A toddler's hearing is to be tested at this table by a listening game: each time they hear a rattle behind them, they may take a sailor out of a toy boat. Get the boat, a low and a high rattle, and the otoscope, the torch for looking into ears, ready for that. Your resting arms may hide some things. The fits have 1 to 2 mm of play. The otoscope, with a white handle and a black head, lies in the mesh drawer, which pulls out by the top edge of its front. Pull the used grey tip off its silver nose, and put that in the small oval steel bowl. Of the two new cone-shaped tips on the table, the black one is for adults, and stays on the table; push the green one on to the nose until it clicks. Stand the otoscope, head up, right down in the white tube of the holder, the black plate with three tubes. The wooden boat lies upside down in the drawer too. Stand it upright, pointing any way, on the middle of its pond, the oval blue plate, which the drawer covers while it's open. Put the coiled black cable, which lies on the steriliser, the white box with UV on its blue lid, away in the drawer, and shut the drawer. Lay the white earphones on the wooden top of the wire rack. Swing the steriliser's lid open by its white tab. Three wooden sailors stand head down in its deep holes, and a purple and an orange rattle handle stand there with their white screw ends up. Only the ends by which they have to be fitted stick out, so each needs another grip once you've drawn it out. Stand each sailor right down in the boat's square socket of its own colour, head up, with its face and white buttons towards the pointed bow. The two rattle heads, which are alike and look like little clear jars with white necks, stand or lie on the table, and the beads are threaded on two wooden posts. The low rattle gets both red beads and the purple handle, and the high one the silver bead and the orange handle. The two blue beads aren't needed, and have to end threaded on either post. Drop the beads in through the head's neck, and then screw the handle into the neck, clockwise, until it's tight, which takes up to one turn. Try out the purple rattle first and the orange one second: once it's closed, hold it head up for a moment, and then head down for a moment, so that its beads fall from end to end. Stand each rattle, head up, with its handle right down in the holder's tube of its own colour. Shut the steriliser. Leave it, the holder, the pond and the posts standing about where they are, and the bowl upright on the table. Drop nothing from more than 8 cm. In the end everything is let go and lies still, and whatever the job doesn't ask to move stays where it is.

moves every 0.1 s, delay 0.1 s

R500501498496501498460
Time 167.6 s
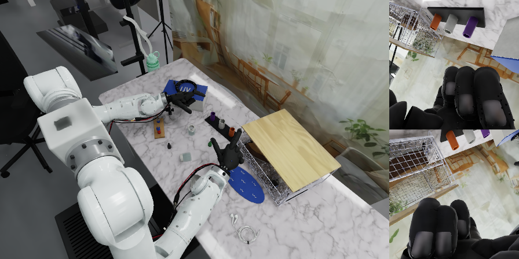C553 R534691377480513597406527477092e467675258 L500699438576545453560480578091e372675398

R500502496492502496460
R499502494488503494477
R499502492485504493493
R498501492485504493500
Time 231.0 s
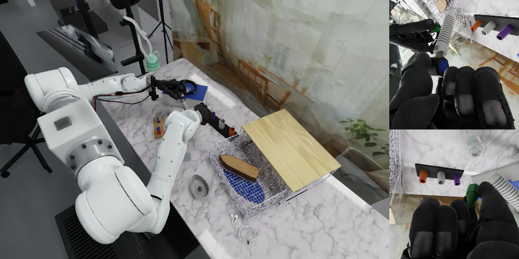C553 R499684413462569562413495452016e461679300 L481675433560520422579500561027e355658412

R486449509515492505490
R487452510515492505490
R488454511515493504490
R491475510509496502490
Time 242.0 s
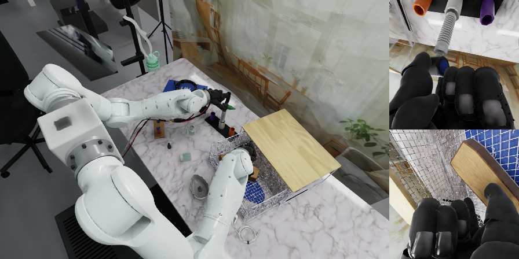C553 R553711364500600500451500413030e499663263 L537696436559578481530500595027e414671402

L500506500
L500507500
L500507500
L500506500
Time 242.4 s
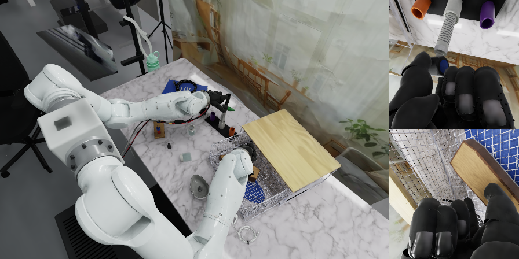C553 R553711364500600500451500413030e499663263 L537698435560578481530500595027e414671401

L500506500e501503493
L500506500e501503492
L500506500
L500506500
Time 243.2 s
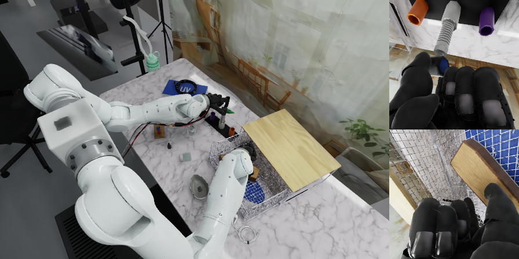C553 R553711364500600500451500413030e499663263 L537703435560578481530500595026e414672398

L500506500
L500506500
L500507500
L500506500
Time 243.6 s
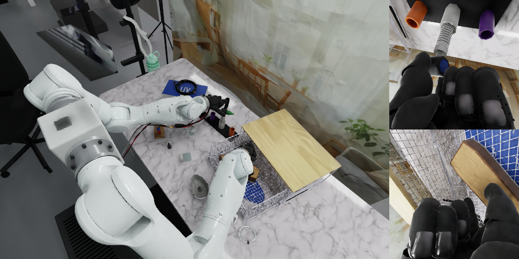C553 R553711364500600500451500413031e499663263 L537706435560578481530500595026e414673397

L500505500
L501506500
L500506500
L500506500
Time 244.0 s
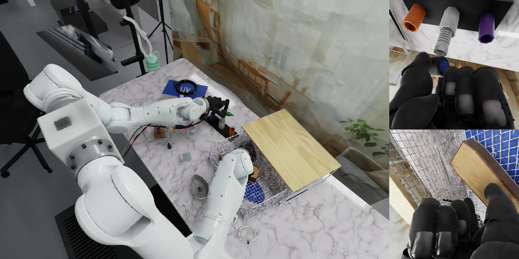C553 R553711364500600500451500413031e499663263 L537708435559578481530500595026e415673396

L500506500
L500505500
L500503500
L499503500
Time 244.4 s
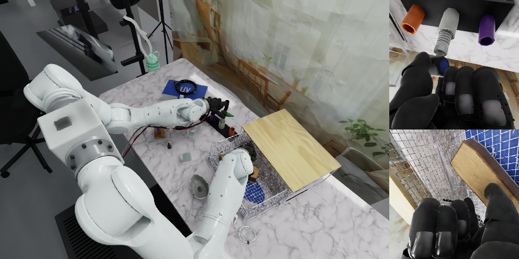C553 R553711364500600500451500413031e499663263 L537709436560578482530499595026e415673396

L500500500
hold
hold
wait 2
R500500500500500500540
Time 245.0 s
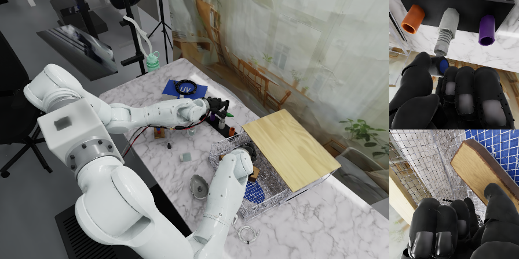C553 R553711364500600500451500413031e499663263 L537709436560578481530499595026e415673396

R500500500500500500540
R500500500500500500528
R500500500500500500514
R500500500500500500505
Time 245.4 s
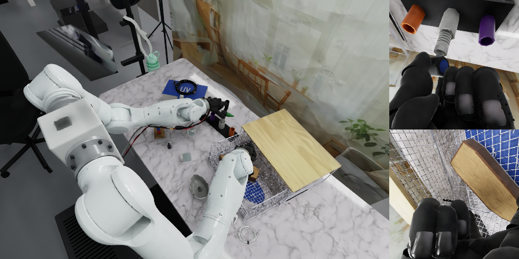C553 R553711364500600500451500413081e499663263 L537709436560578481530499595026e415673396

hold
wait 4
R501508501497501496500
R503516501495501493500
R499520502497500496500
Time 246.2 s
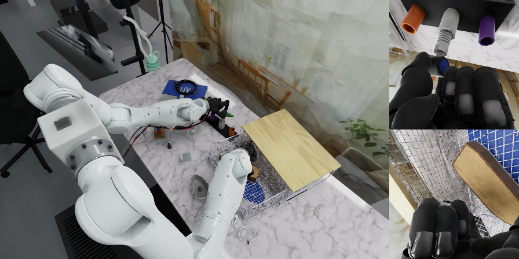C553 R554713364506600497450500413081e499664264 L537709436560578481530499595026e415673396

R499518501
R499516500499500499500
R499510500
R497509500
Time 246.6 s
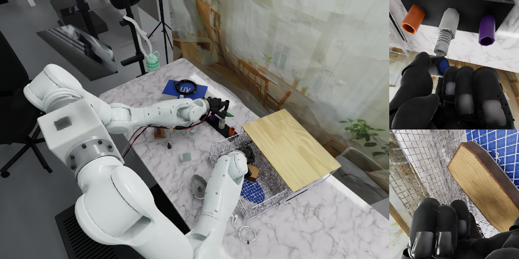C553 R554719364508600495450500413081e498665265 L537709436560578481530499595026e415673396

R499509500
R498510500
R498510499
R498509499
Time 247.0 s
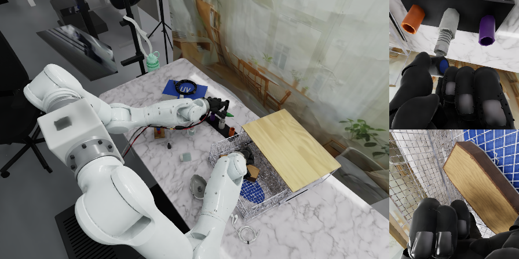C553 R555721364509600496450501413081e498665265 L537709436560578481530499595026e415673396

R498510499
R498507500
R498504500
R499502500
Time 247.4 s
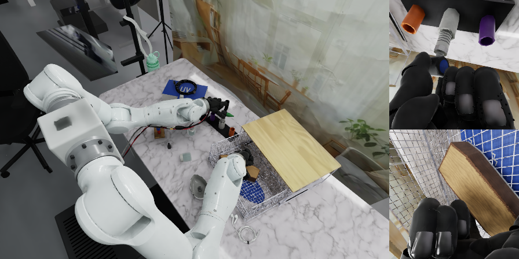C553 R554723364508600495450500413081e498666266 L537709436560578481530499595026e415673396

R499502500
hold
R499501500500500500460
R499500500500500500460
R500500499500500500460
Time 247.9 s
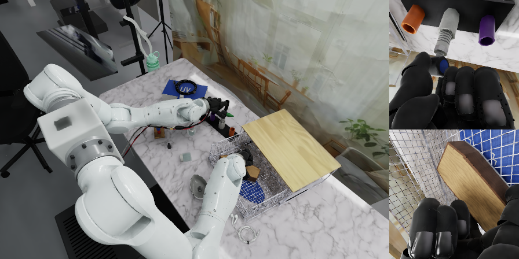C553 R554724364508600496450500413056e497666266 L537709436560578481530499595026e415673396

R500501499500500500460
R500501499500500500460
R500500499499500500460
hold
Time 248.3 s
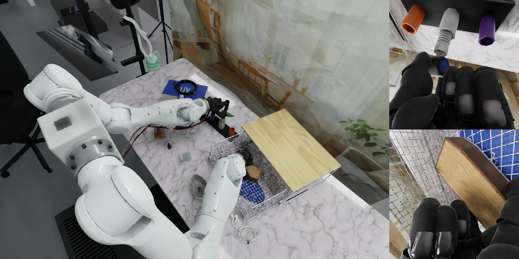C553 R554724364508600496450500413052e497666266 L537709436560578481530499595026e415673396

hold
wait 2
R498489499 L500500500500500500520
R497478498 L500500500500500500520
R498468499504500502490 L500500500500500500514
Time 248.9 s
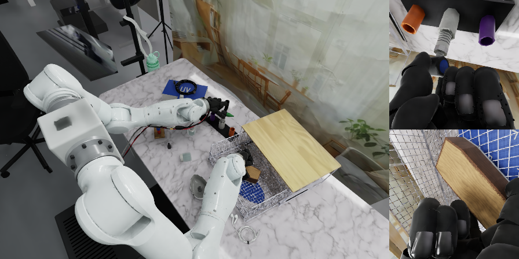C553 R553721363508599493450498413052e498665264 L537710435559578481530500595037e415673396

R499466498506501504490
R502466491509503507490 L497487502
R503466488512504511490 L494476503
R506466484513505512490 L488473508501499500500
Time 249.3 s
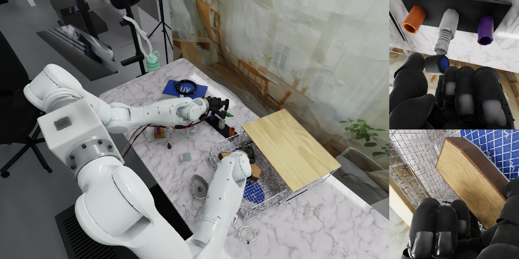C553 R552710361497600503448501415052e498662260 L536707436559578481530500595039e414673397

R507465484514505512490 L483476511501498502500
R506470485512505510490 L478488518502496505500
R506474487510505509490 L476496523502496507500
R503477490509503508490 L476500523502496507500
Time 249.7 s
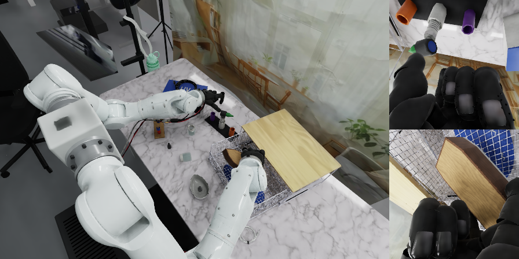C553 R553698354477595522441504419052e497659251 L527701442554583484526502597039e408672403

R505477489509503508490 L476498524502495506500
R504476489510504509490 L475499524502495507500
R505477488509504508490 L476499524502495507500e492499506
R504479488509504508490 L476498524502495507500e493499504
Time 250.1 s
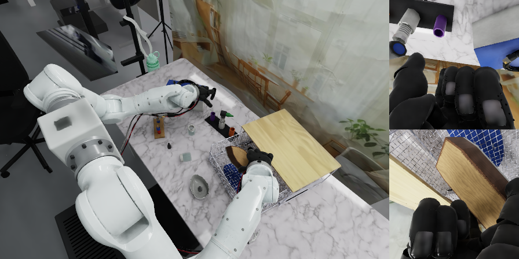C553 R554690350467589533438506422052e496657248 L517701450547588489520501598039e404671408

R504478488509504508490 L475500523501495507500
R505479488509504508490 L475501524501495507500
R505478489509504508490 L475500525501495507500
R504478488509504509490 L475498526502495507500
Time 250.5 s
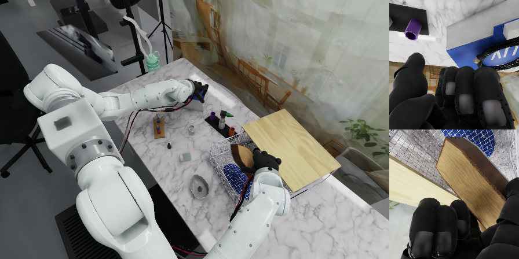C553 R555681345456577546433506426052e494655244 L505702460536593493512503599039e401669411

R504478488509503508490 L475498526502495507500e495498504
R504478488509504508490 L475499525502495507500e496500502
R504478488509504509490 L475502523501495507500
R504479488509504509490 L475502522501495507500
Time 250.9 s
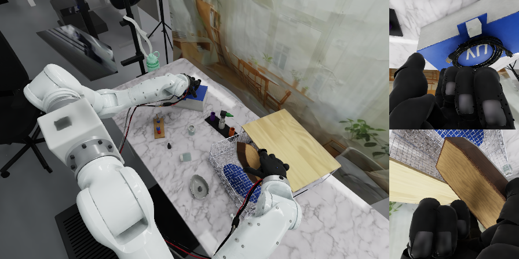C553 R555673341449566556429506430052e493654241 L496702469527596497506501600039e399668414

R505475486510504510490 L476500523502495506500
R505473485511505511490 L479499522502496506500
R505481489508504507490 L487499514501497504500
R503485491506503506490e497495494 L496498506e502502497
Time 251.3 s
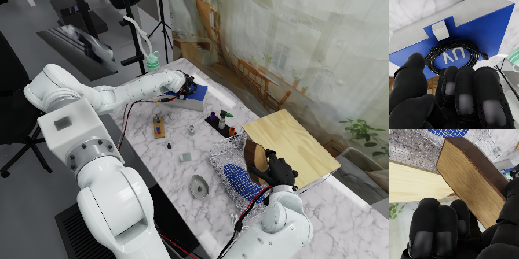C553 R557664336444548567425503434052e491652239 L486703477518598500499500600039e396666416

R502483492507503507490e497495494 Le503504494
R504484491506503506490 L501501498
R503487493505503505490
R502491495504502503490
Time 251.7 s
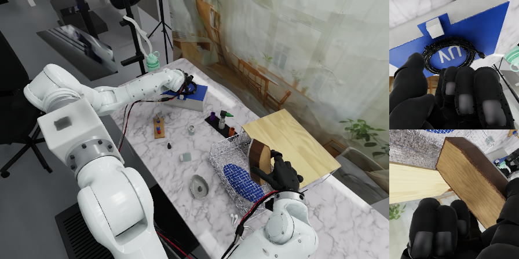C553 R557658333442537572422501437052e490652237 L486703478518598501499499600039e397667416

R501492497504501503490
R501492497503501503490
R502491496503502503490
R502491496504502503490
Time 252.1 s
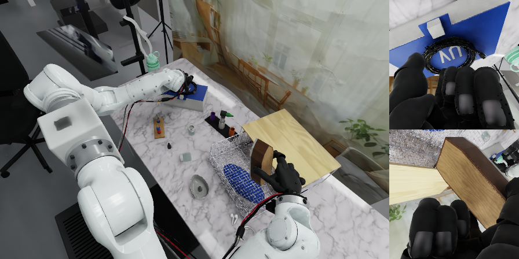C553 R557656331441531574422500438052e489652237 L486703478518598501499500600039e397667416

R502491496504502502490
R502493497503501502490 Le502503495
R501495499 Le502503495
R501497500
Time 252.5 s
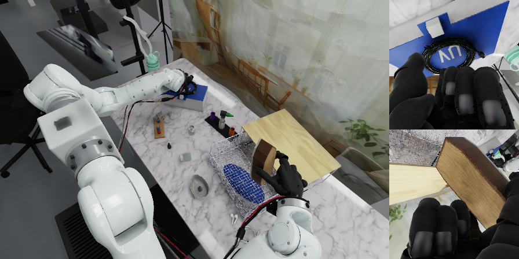C553 R558654330441527576421499439052e488652237 L486703478518598501499500600039e397667415

R501496501
R501496501
R501496501
R501497500
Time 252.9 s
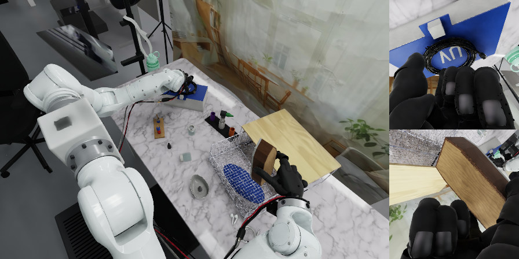C553 R558654330441527576421499439052e489652237 L486703478518598501499500600039e397667415

R500498500
hold
hold
hold
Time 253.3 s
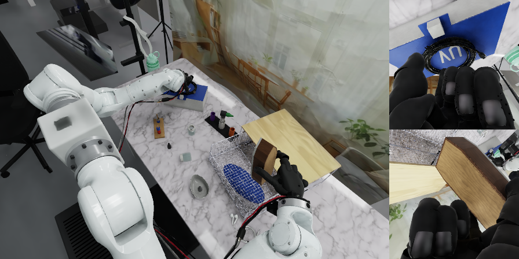C553 R558653330441527576421500439052e489652237 L486703478518598501499500600039e396667415

hold
L498500501500505500495
L495500502500510500495
L490499505501514500500
L489499505501516500500
L488499506501517500500
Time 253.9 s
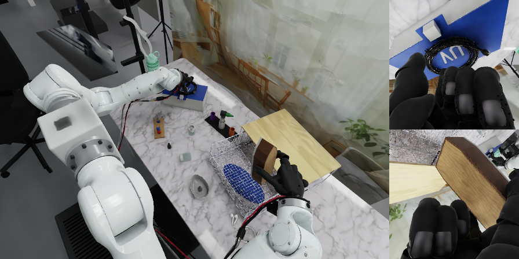C553 R558653330441527576421500439052e489652237 L484703477518598496519501598038e390667416

L488499506501517500500
L491499506501510500500
L492499505501509500500
L493499503500513500500
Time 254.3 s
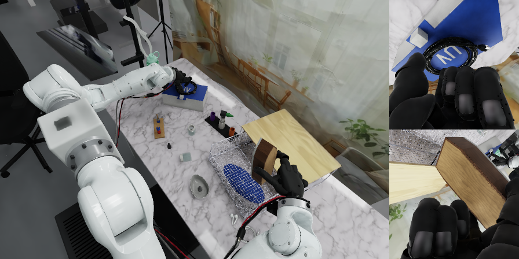C553 R558653330441527576421500439052e488652237 L481703478517598493538500592038e382665418

L491499505501511501500
L492499506501509500500
L494500504500510500500
L494500504500506500500
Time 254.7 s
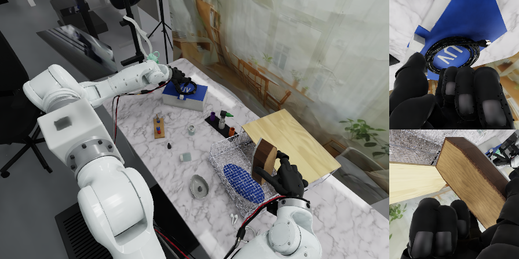C553 R558653330441527576421500439052e488652237 L479703479515598490553501585038e377663419

L497499503
hold
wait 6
L499502502501503500500
L497504503501507500500
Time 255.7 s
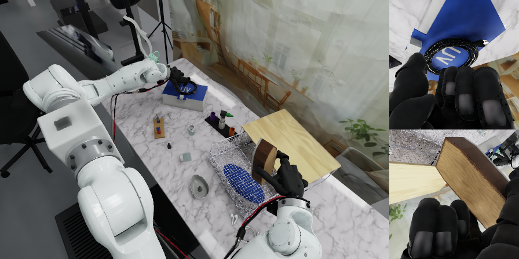C553 R558653330441527576421500439052e488652237 L478703480516598490556499583038e376661420

L495506503500507501500
L495507504500506501500
L496506504500507500500
L496506504500508500500
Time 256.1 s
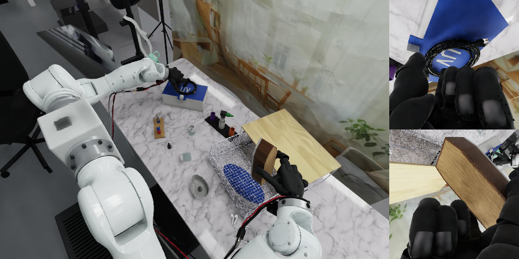C553 R558653330441527576421500439052e488652237 L477705480514598488565500576038e374660421

L495506504500508501500
L497504503500505501500
L499504503
L500506501
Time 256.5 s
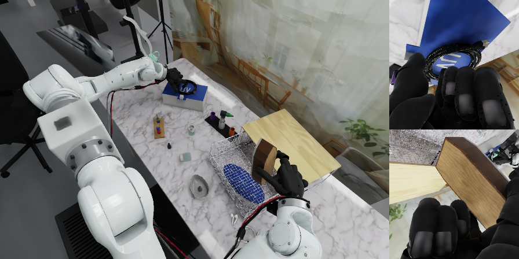C553 R558653330441527576421500439052e488652237 L475707482512598487571500571038e373658422

L500508500500501500500
L500508499
L500509499
L501509499500501500500
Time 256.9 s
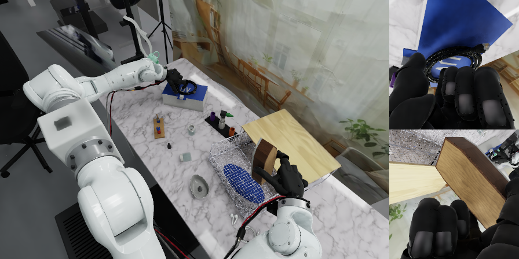C553 R558653330441527576421500439052e488652237 L475710482513598488571500570038e374659422

L501509498
L500507499
L501506499
L501507499
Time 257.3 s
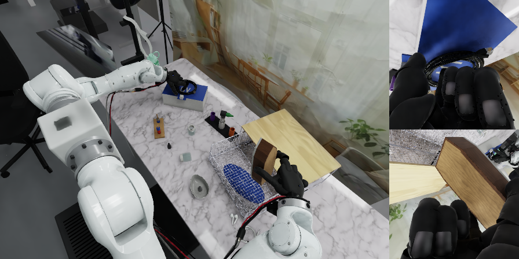C553 R558653330441527576421500439052e488652237 L475712482512598488572500570038e374659422

L501508498
L501507498
L500500500
L500500500
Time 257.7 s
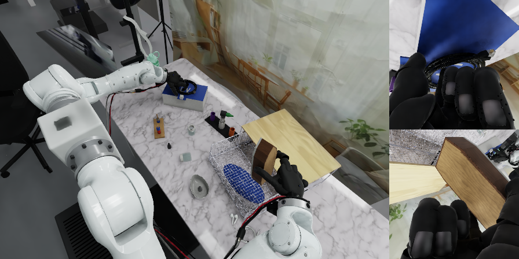C553 R558653330441527576421500439052e488652237 L475713482513598488572499570038e374659422

hold
hold
L500501499500500500464
L500501499500500500464
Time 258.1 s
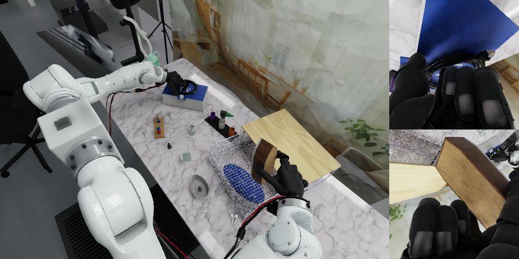C553 R558653330441527576421500439052e488652237 L475713482513598488572499570024e374659422

L500501500501500500495
L499502500
L499502500
L499502500
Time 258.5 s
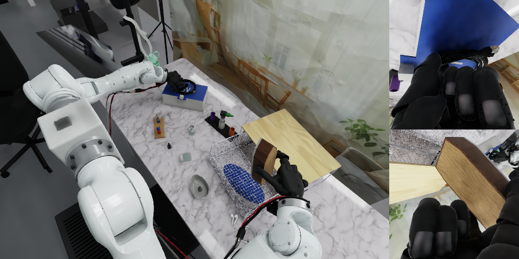C553 R558653330441527576421500439052e488652237 L475713482513598488572499569004e374659422

L499502500
L499502500
L499502500
L499502500
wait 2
L499493500
L499484500
L500477501
L502473502
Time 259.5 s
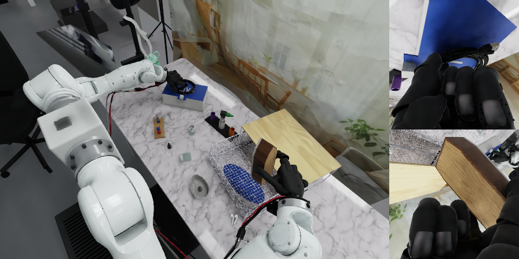C553 R558653330441527576421500439052e488652237 L475709482512599488572500570002e374659422

L502482502
L502490502
L502495501
L502495501
